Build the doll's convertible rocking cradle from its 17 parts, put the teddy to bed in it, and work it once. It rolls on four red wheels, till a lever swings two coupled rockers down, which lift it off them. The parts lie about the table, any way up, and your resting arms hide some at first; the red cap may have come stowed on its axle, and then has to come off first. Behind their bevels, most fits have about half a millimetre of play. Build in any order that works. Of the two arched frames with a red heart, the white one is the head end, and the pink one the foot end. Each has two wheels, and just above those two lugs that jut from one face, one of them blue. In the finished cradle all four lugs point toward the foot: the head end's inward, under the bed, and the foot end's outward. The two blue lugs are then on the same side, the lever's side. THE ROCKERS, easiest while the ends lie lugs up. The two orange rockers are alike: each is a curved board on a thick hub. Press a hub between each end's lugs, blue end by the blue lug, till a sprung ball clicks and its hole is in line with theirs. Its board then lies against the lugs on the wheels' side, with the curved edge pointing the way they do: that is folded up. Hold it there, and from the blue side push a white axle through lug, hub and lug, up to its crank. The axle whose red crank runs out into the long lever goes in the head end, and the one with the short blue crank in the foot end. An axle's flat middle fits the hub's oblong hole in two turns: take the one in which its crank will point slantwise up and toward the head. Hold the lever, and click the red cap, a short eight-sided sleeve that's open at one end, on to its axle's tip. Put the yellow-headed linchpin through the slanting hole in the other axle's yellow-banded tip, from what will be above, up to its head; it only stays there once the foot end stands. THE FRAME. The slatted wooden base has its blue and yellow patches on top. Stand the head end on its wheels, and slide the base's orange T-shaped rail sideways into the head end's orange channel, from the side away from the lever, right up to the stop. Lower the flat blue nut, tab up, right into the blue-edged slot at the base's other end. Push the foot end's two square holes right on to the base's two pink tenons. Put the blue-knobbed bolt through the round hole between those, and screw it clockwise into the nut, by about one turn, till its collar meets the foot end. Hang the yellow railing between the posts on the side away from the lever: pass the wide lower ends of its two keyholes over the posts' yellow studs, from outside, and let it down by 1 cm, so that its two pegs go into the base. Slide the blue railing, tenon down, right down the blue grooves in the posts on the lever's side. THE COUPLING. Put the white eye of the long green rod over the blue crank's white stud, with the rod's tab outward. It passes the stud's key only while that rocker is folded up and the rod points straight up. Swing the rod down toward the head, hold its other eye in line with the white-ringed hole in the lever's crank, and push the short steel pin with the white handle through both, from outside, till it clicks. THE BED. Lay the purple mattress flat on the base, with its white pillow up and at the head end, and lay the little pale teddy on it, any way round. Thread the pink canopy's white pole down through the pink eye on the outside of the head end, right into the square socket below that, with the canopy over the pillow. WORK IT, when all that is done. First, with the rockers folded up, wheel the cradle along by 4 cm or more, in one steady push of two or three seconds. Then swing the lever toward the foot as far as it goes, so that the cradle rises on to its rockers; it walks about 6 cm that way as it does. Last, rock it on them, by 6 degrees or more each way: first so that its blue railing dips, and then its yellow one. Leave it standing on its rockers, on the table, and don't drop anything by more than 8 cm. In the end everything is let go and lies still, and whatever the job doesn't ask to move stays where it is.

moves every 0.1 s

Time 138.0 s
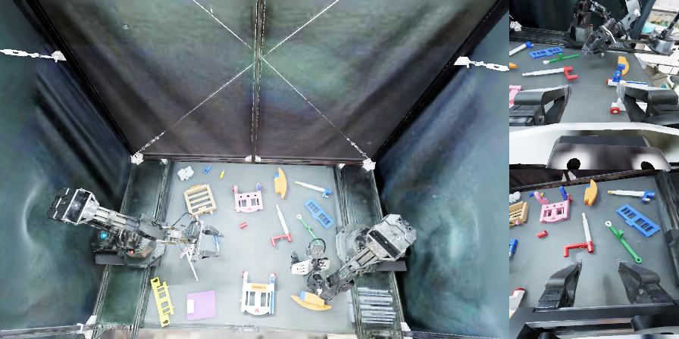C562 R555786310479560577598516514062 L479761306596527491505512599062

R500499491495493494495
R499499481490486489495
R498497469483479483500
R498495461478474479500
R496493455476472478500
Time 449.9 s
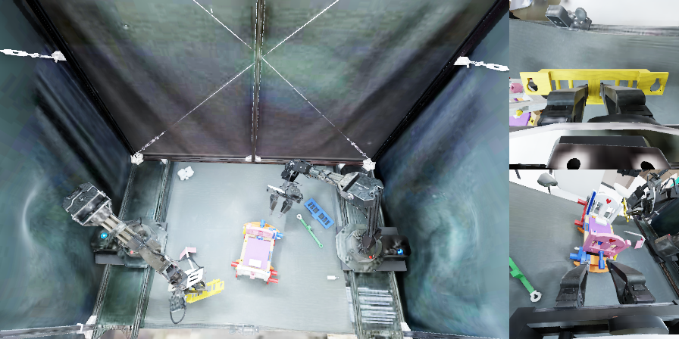C562 R528773338466547419409462516031 L464781268555577467583453529015

L552460534481482478490
L547458538483483477490
L540455542482483477490
L535454545481482477490
L528451546473480480490
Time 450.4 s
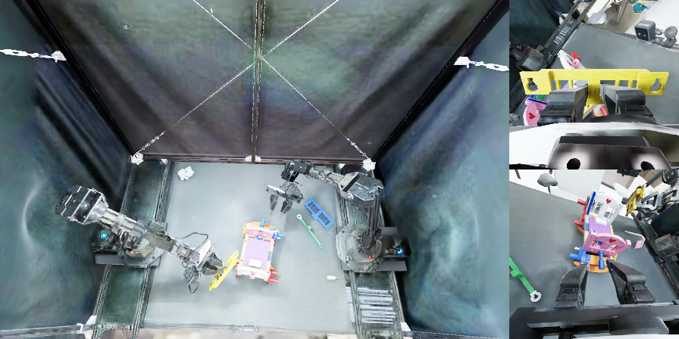C562 R528773338466547419409462516031 L483764286584545470553445565015

L522450547464478482490
L513452545459482484490
L507455541459486484490
L504471533465491486490
L504486525471494487490
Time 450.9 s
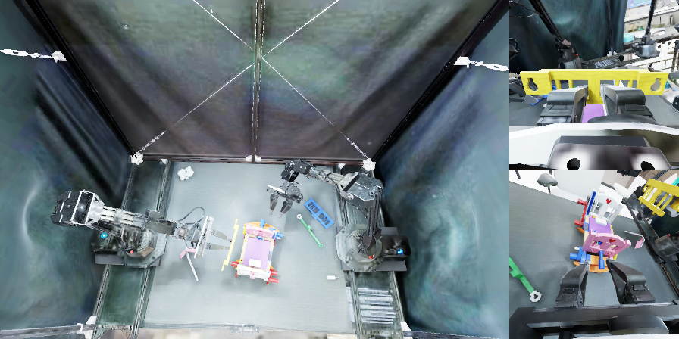C562 R528773338466547419409462516031 L488748304597510478523488596015

L508514513480498492490
L510532506487500495490
L506550503493500497490
L501559503497499497490
L496558505500497498490
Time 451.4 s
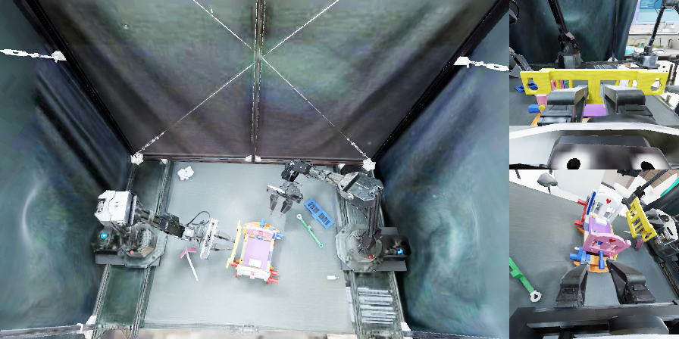C562 R528773338466547419409462516031 L490766307598502479521501598015

L494553505500497498490
L501532502
L510513498
L514500496
L512497495
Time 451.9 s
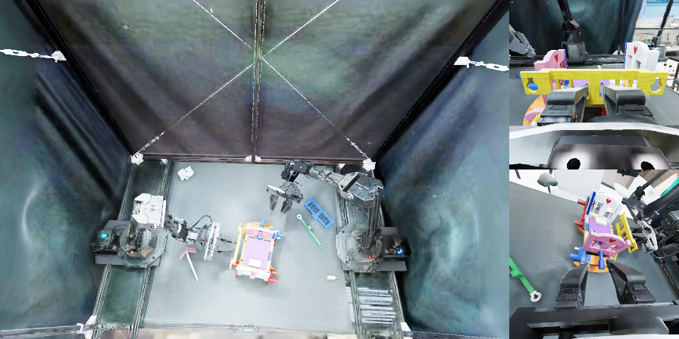C562 R528773338466547419409462516031 L492777308598501482518501598015

L507497496
L504497497
L502497497
L501497497
L501497497
L501497497
L501497498
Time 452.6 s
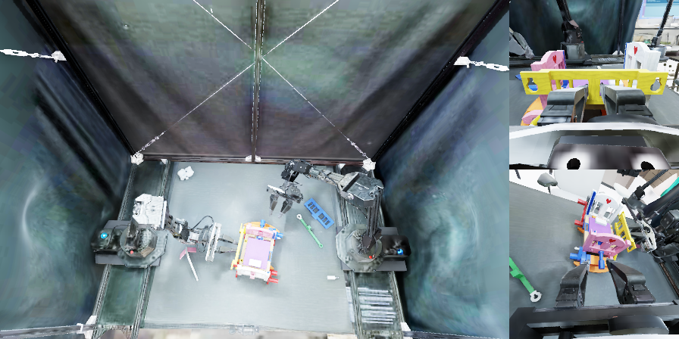C562 R528773338466547419409462516031 L493777308598501481519501598015

L501498499
hold
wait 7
L501499500
L502499500501499500490
L505499499
